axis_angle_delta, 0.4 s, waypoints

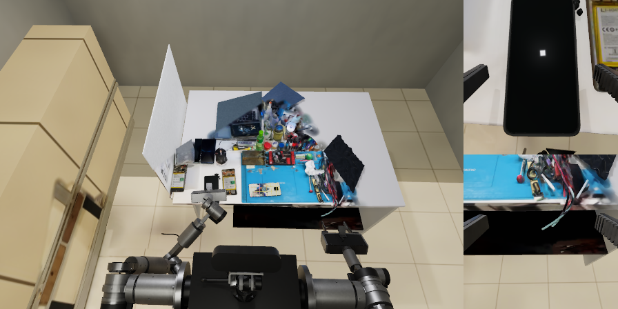R 318 -408 132, 80 -2 -61, -1 -100 3, 92. L 505 163 48, 56 5 -83, 9 -100 0, 90. Camera -92 19 1346, 53 3 -84, 3 -100 -1

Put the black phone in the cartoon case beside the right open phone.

right position: 0.0 0.0 0.0
left position: -1.0 0.0 2.4; rotation: 0.32 -0.83 -0.46 0.7; gripper: 9.2
